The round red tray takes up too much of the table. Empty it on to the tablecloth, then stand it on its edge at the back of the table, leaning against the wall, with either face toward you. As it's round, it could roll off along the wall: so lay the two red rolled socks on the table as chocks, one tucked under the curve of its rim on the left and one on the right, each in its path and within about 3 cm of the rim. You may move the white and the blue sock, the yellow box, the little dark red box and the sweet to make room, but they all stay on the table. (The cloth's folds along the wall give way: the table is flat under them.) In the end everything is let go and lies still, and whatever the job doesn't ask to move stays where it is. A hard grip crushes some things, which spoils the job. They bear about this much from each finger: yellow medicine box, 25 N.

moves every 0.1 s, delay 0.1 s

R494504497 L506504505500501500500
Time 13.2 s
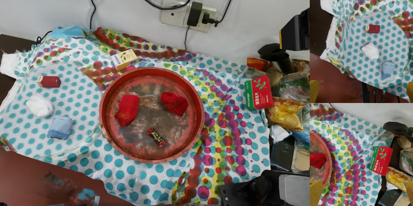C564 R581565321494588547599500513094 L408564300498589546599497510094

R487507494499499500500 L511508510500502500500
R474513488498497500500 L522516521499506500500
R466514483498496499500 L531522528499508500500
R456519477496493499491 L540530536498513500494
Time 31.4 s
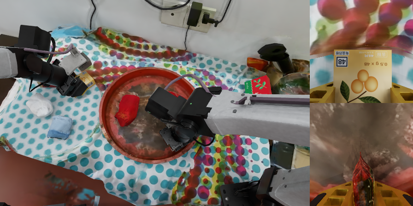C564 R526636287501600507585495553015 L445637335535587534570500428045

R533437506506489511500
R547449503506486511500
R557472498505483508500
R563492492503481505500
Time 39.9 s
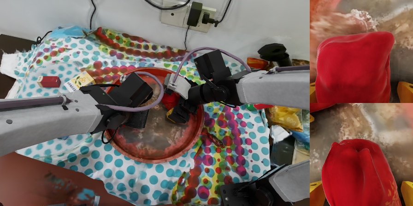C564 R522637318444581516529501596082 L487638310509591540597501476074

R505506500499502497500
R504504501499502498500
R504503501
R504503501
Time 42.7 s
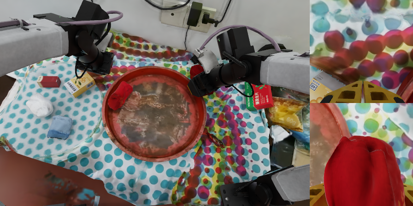C564 R545629334473589537581500558059 L464626344505593537598502481000

R491492504503497503490 L504488505503500499500
R492493504503498503490 L503489504
R494493504503498502490 L502492502
R495494502502498502490 L502494500
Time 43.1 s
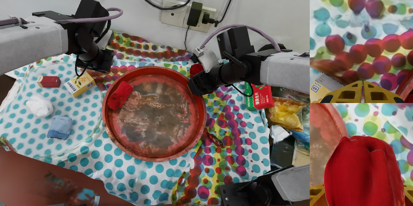C564 R545629335473588539581500558059 L465625346506592538598502481000

R495495501 L501495500
R496495501 L501495500
R497495501 L501495500
R497496501 L501496500
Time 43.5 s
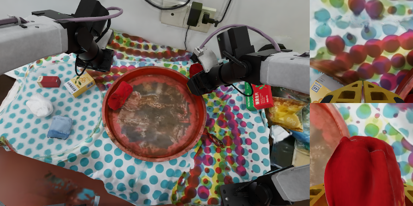C564 R544628335471588539581501559058 L465624346506592538598502481000

R498496502 L501496500
R499496501 L500497500
R499496502 L500497500
R500496502 L500497500
R504493504 L502491498501500500514
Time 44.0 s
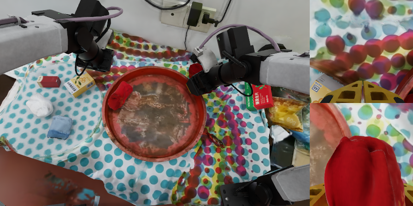C564 R544628335471588538581501559058 L465624346506592538598502481000

R509490507 L503485495501500500505
R513487510502505501490 L507474490500501502506
R515484514503510501490 L512465487501502505500
R516484514504516502490 L523463476502504510526
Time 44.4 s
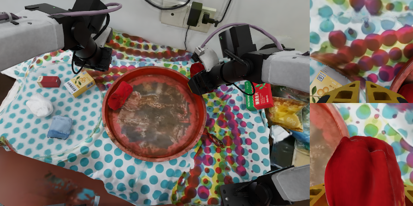C564 R545627336471588539581501559058 L465619343505593536598503480007

R517484515504521502490 L529467466502505515522
R519486517504527502490 L527481467503506520535
R521489518504530501490 L520493475504505522525
R517494520505533501490 L515505475504503521525
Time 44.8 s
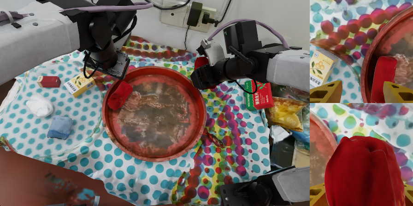C564 R548624339475585546589501546058 L476609330495593536594516470049

R513497521506534501490 L516512472504501518514
R507502518505535500490 L516517473503500514510
R506509516503535500490 L512523474501499511500
R506514516502533499490 L502527481499497509500
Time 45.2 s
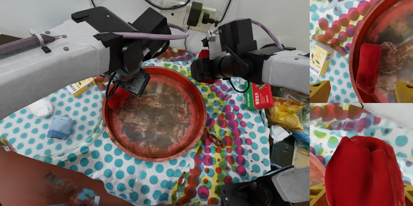C564 R548622344488582556598501520058 L485607321486590541589530466070

R507514516503532499490 L497528485498497508500
R506513515504529498490 L494524491498497507500
R506514514505527498490 L493522494498498507500
R505517514504521498490 L493519497498498506500
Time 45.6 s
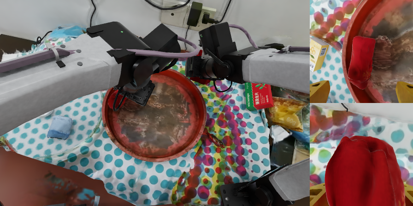C564 R547626347502581559600501495058 L487609317483590541589532468071

R504520513503516498490 L493520497498499506500
R504518511502511498490 L494520496498499506500
R504519507500508497490 L494520496498499506500
R506517502498506497490 L496516497498499505500
